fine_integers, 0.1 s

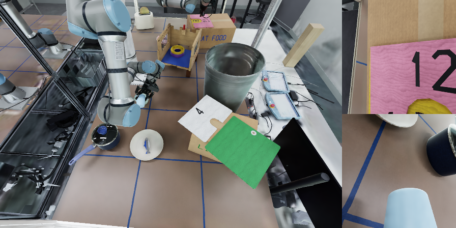R 140 -391 99, -49 -48 -72, -73 -21 64, 68. L 628 643 286, -8 58 -81, 12 -80 -59, 30. Camera 413 -1126 991, -3 57 -82, 100 5 0
14026,-39142,9887,19958,-13154,-2056,6846,62841,64344,28624,-25086,-1815,517,2972

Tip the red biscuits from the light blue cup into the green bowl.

14303,-40338,9427,22710,-13461,-5304,2792,62841,64343,28624,-25088,-1819,516,2978
